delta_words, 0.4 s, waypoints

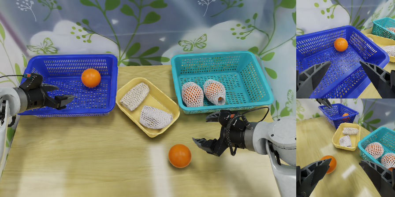R 173 630 252, -60 69 41, 56 0 83, 79. L -300 642 399, 45 68 58, 84 -11 -52, 79. Camera 772, 0 86 50, 100 0 0

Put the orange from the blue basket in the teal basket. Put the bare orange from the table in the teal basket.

R left 33 down 55 near 60 tipnear 9 ccw 17 tipright 9 L right 41 down 40 away 101 tipnear 6 cw 5 tipleft 10
